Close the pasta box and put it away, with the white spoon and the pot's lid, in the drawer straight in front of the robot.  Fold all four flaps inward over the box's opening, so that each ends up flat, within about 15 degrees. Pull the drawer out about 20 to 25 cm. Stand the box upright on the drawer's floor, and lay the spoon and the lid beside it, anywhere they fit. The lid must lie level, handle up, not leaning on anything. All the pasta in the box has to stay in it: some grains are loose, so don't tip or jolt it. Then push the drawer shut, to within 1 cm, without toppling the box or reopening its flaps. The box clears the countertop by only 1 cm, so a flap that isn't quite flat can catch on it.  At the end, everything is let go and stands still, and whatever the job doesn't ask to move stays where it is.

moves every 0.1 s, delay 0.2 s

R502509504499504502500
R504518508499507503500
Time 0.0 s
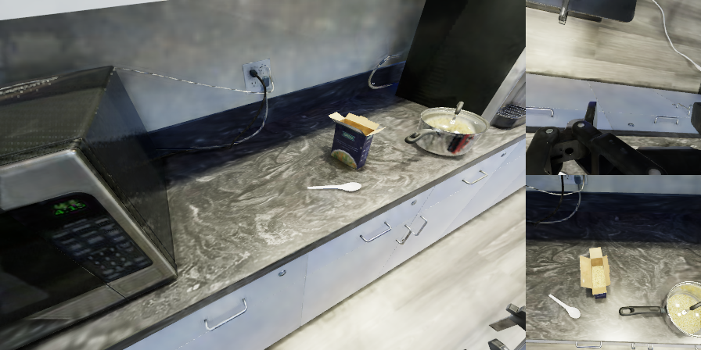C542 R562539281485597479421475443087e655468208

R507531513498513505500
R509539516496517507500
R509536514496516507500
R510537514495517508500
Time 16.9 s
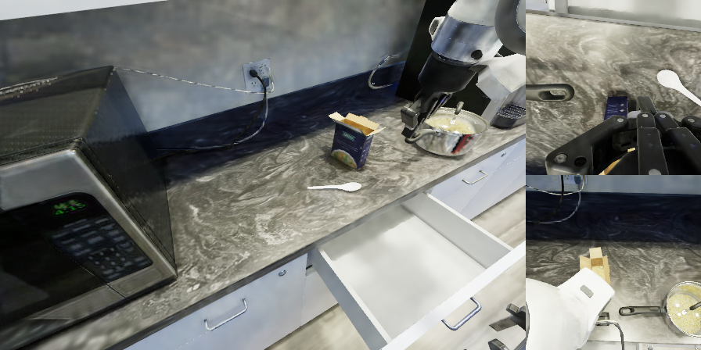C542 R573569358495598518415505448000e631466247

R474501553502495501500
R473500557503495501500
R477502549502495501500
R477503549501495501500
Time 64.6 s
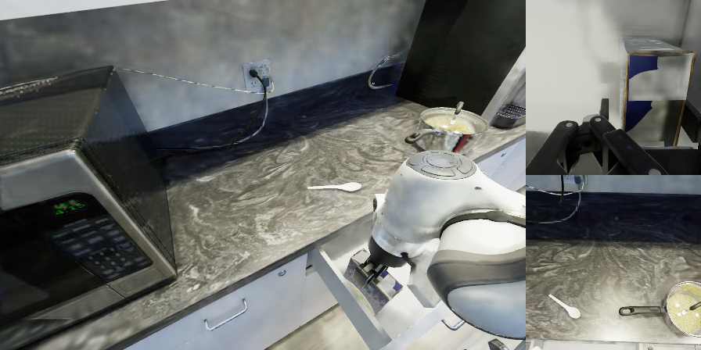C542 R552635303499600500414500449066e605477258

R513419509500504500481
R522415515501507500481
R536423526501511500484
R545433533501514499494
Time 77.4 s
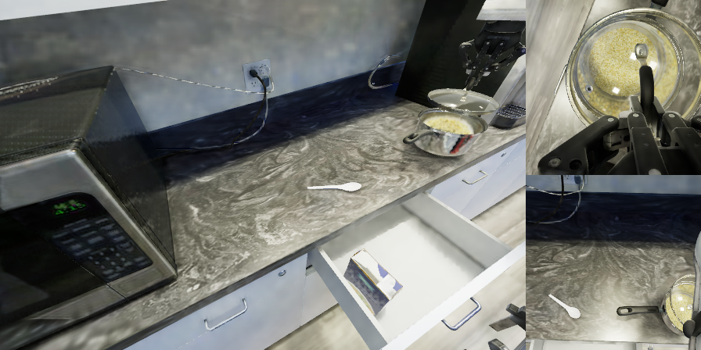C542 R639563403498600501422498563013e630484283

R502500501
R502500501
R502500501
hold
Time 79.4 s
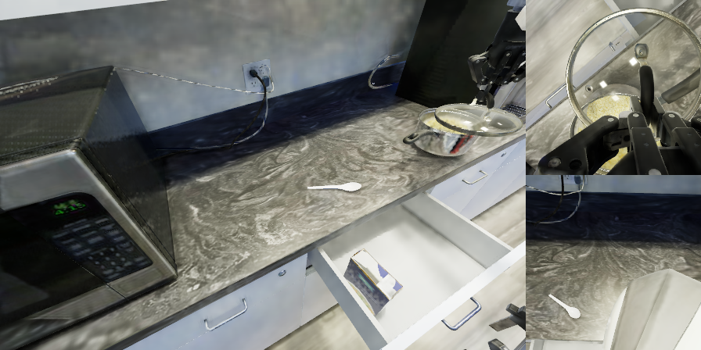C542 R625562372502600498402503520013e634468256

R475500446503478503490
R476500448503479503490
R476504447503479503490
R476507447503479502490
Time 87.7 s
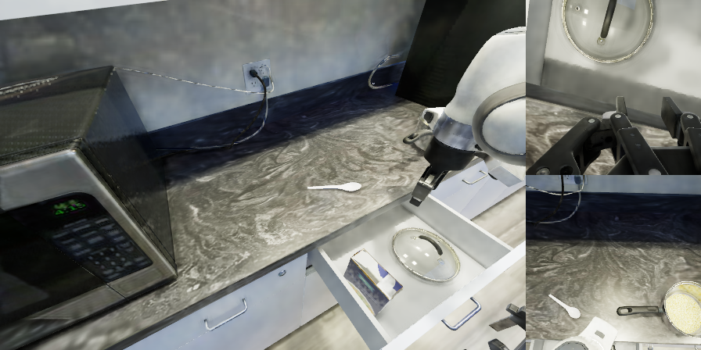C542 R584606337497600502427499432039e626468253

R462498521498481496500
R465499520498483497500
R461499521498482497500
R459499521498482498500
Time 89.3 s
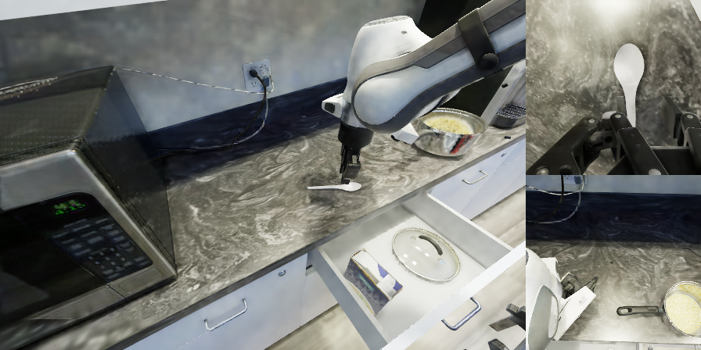C542 R544603356497600501483501401039e607481269

R491498505499495497500
R492498505499496497500
R494498505499497497500
R497499504499498497500
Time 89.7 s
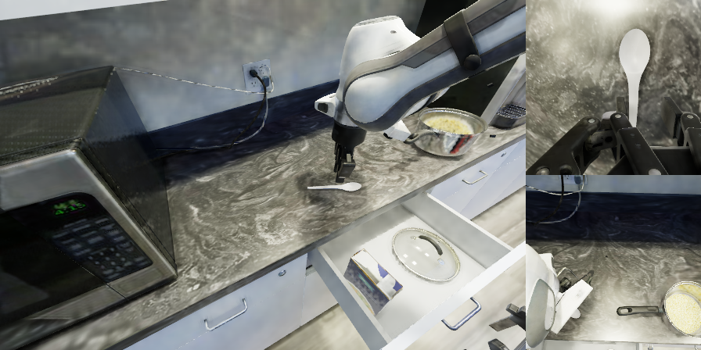C542 R541602357497600501488500401039e605483270

R499499502499499497500
hold
hold
R501498500
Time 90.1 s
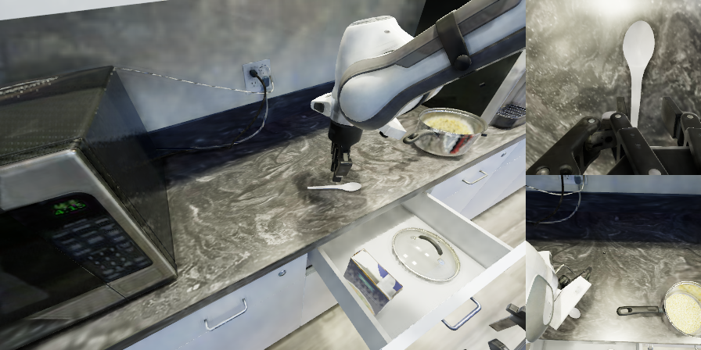C542 R539602358498600501489500401039e604484271

R501498500
R501499501
hold
R501501501
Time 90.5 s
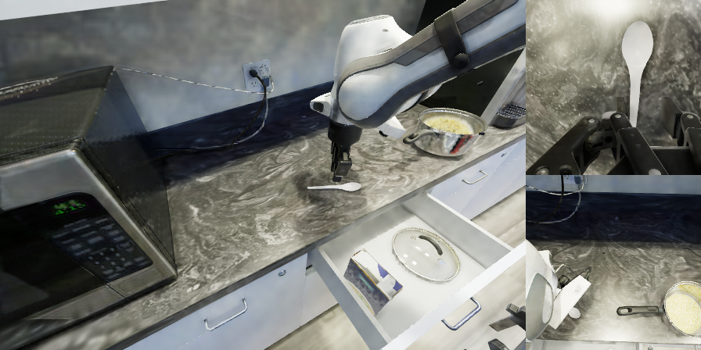C542 R539602358498600499490499401039e604484271

R502501501
R502500501
R502500501
hold
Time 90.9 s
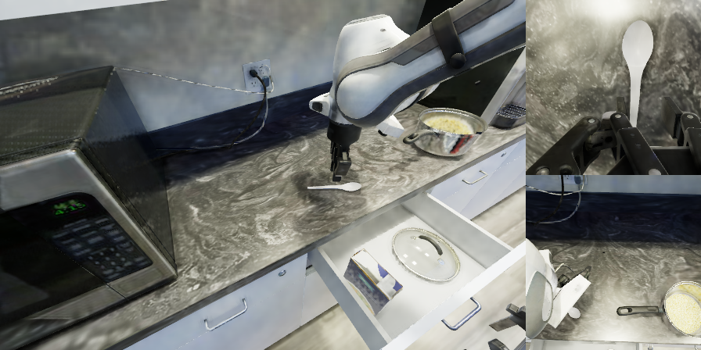C542 R539602358499600499490499401039e604485271

hold
R502509501
R502519502
R502525502500500500500
R501527504
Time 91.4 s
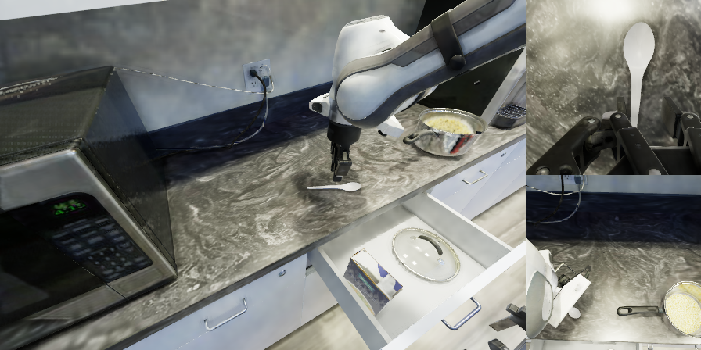C542 R540603358500600499490499400039e603485272

R500520505
R499516505
R499512505
R499510505
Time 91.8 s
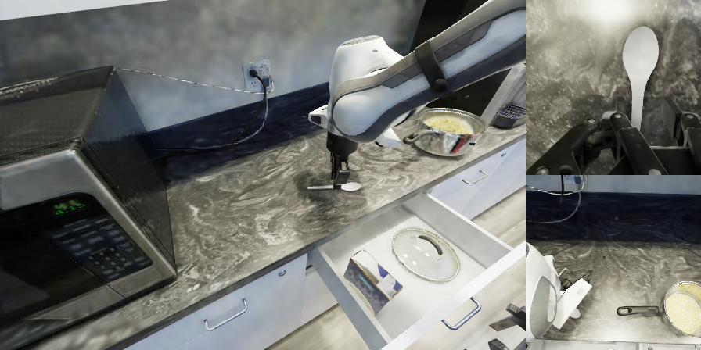C542 R540610358501600498490498400039e602488274

R499510505
R499510505
R499511504
R499510504
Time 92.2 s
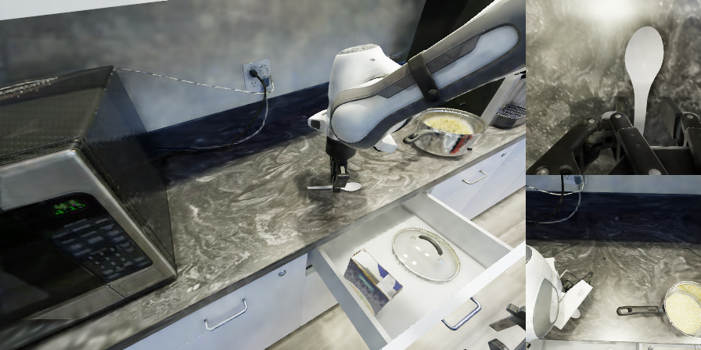C542 R540613358501600498490498400039e601489275

R499509504
R499506504
R500500500500500500500
hold
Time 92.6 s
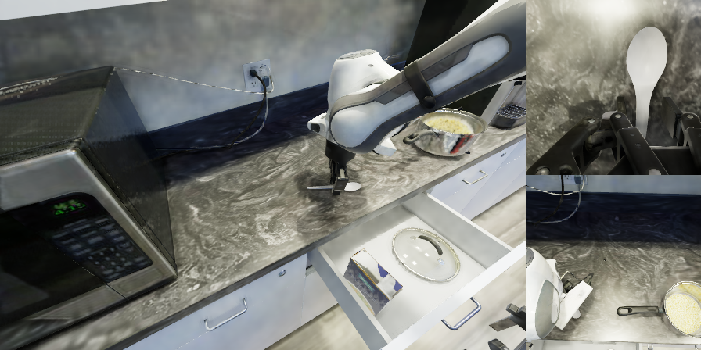C542 R540615358502600498490498400039e600490275

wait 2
R500502500500500500461
R500504500500500500461
R500504500500500500464
R501505499500500500474
R501505498500500500484
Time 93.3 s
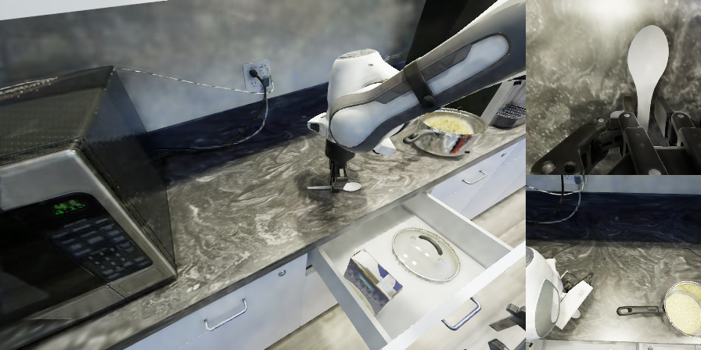C542 R540615358501600499491499400016e600490275

R501505498500500500488
R501505498500500500488
R501505498500500500488
R501505498
R501505498
R501492498
R501480498
R509467489500506500490
R517455479500512500490
R526457468500518500490
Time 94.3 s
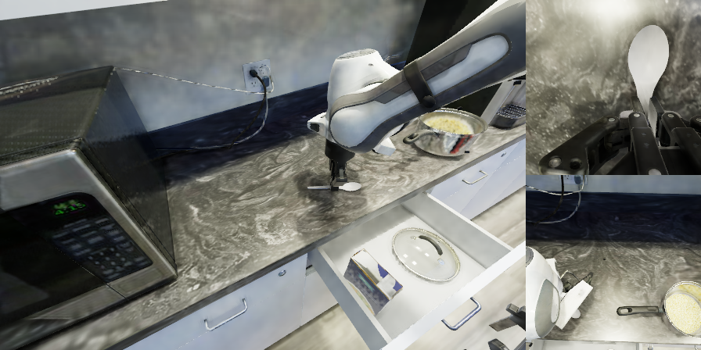C542 R540614358502600498490499401012e601488274

R534463459501521500490
R533473461501518500490
R535479459501519500490
R535482460502521501490
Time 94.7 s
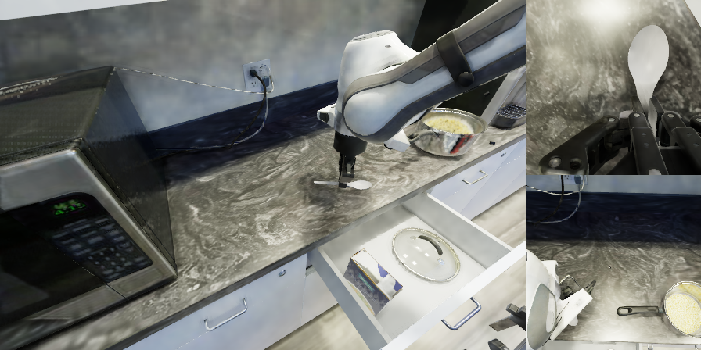C542 R546606351502600497473498404012e606482269

R530484465503519501490
R531483464503520501490
R532482461503521502490
R528482466503519502490
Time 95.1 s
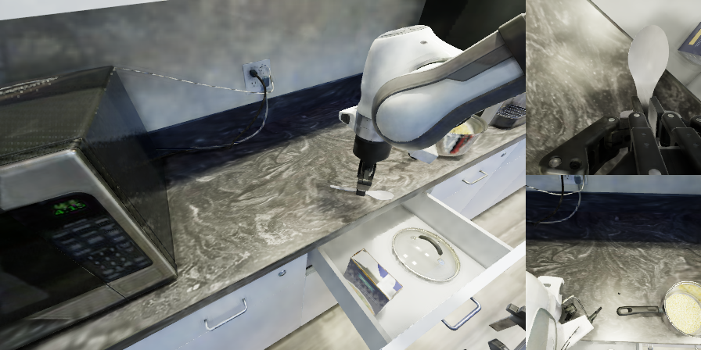C542 R554605342503600497455499411012e611476262

R530481464503519502490
R532481462503521502490
R528482466503518502490
R529486464503520503490
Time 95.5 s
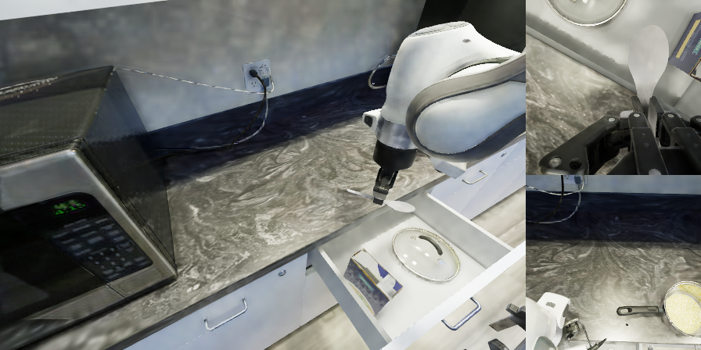C542 R562604333503600497439500421012e618471255

R530489462503521503490
R527491466503519503490
R525503469503517503490
R522513471503516503490
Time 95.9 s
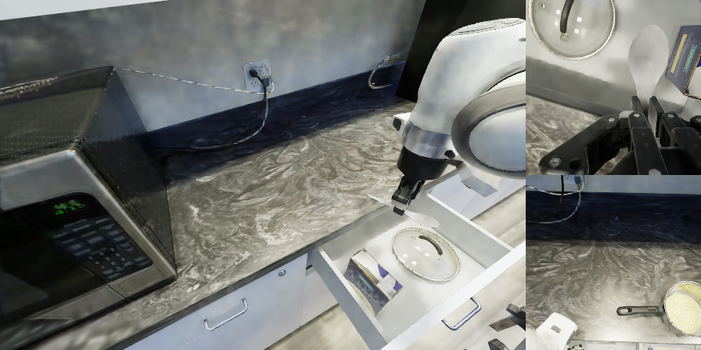C542 R571603324503600498425501434012e624467250

R521522473502515503490
R516530480502512502490
R511535488502508502490
R506540496502506502490
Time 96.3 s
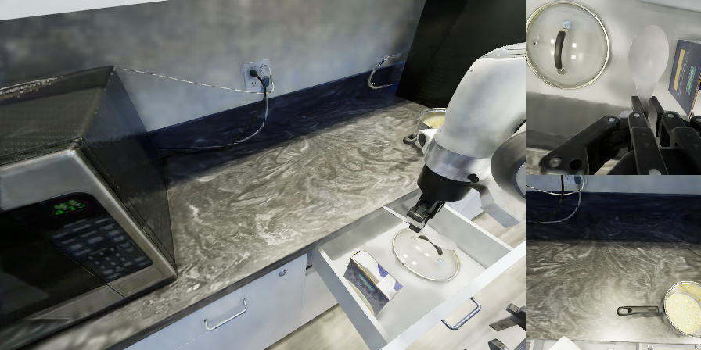C542 R576610316502600498417501445012e626467248

R502532500501504502490
R500535502501504502490
R498537503501503502490
R496542503
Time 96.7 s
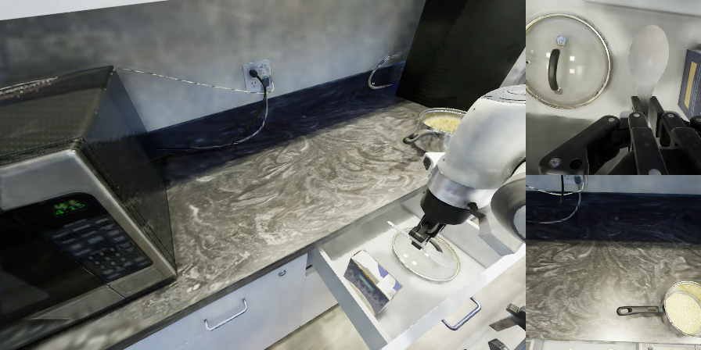C542 R579621314502600500415501447012e622469252

R496534503
R496536505
R497538508
R497541509
